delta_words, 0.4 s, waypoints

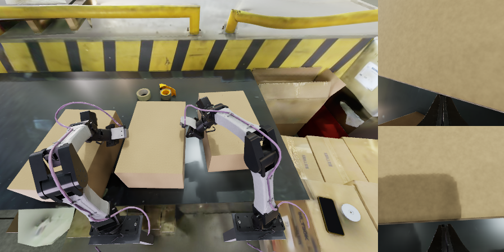R -7 678 480, -63 78 0, 7 6 100, 0. L -334 678 478, 55 70 45, 16 44 -88, 0. Camera 839, 0 78 63, 100 0 0

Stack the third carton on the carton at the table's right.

R left 20 up 9 near 2 tipaway 1 ccw 2 tipleft 3 L right 21 up 6 near 5 cw 2 tipright 3
